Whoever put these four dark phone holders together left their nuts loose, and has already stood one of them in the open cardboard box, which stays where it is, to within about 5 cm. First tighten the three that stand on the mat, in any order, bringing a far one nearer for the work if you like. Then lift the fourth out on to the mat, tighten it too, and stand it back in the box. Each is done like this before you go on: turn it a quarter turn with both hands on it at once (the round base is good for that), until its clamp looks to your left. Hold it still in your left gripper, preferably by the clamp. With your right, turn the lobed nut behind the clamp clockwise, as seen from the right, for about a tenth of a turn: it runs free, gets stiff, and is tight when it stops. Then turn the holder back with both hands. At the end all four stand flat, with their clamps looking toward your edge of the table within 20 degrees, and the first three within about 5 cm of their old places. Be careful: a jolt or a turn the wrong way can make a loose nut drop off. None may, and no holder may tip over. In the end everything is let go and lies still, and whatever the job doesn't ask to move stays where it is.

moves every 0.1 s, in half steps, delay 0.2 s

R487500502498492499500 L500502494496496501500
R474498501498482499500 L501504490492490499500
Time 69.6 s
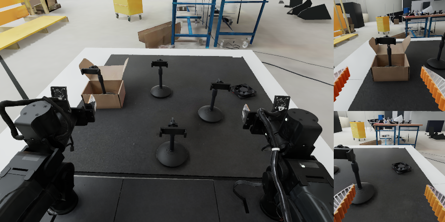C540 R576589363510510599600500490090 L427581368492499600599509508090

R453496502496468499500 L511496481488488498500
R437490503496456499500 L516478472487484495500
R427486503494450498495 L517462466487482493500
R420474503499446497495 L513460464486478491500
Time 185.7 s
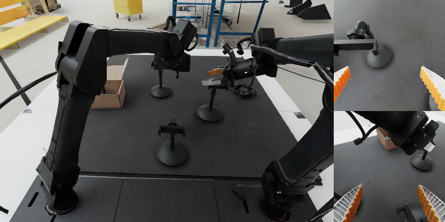C540 R533577389418545535541504591071 L503584426497563578600507499089

R440502525506492494500 L457442519513502488500
R454498528508496494500 L466440518515502488500
R458496528510496495500 L479442512515504488500
R453496526508494494500 L485446507515504488500
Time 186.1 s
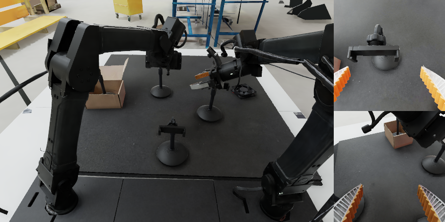C540 R523581389417548527533506594071 L495584428496564577600506499089

R455496526508496494500 L485444507515502488500
R463494525510498497500 L484442509515500488500
R473490527510500497500 L489442507517500489500
R478488526509500499500 L492442506517502489500
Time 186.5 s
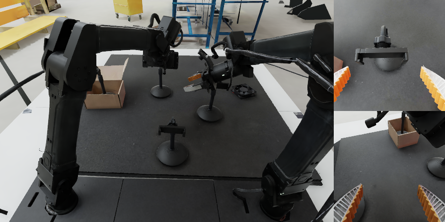C540 R517583389417550522529506596071 L492584429497565576600506499089

R479488524509500499500 L494442504517502489500
R475488521509500499500 L494442504517502487500
R472490520509498499500 L494440504517500487500
R472490520509498499500 L494440504517500487500
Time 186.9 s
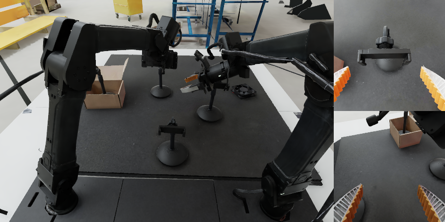C540 R515584389417551521527505596071 L492584429497565576600506499089

R477490522509500499500 L498444506517500489500
R483486524509502499500 L500460506512500491500
R487482525508502501500 L503484503506500496500
R489482526508502501500 L501504503
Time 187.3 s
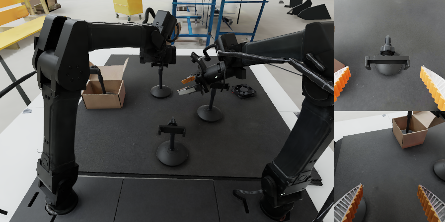C540 R512586388417552519525506597071 L491577430499560580600502499089

R489482524508502501500 L500510500
R490482522508502501500 L500510500
R491486518508502501500 L500510500
R493492513 L500508500
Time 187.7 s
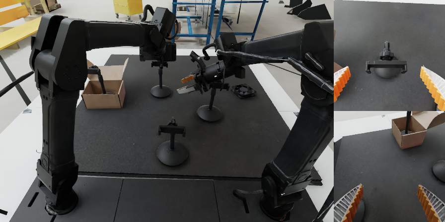C540 R512585389416551520525505597071 L491576430500558581600500499089

R497498508 L500508500
R499500504 L500508500
L500508500
L500506500
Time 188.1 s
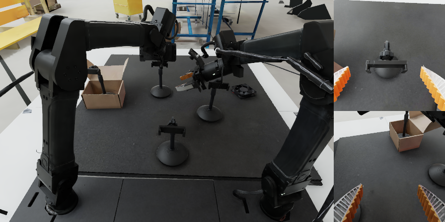C540 R511584391417551522526502597071 L491576430500558581600500499089

L500506500
L500506500
L500506500
L500506500
L500506500
L500506500
L500506500
L500506500
L500506500
L500506500
L500506500
L500506500
L500506500
L500504500
L500510511
L500516523
L502524537500498500500
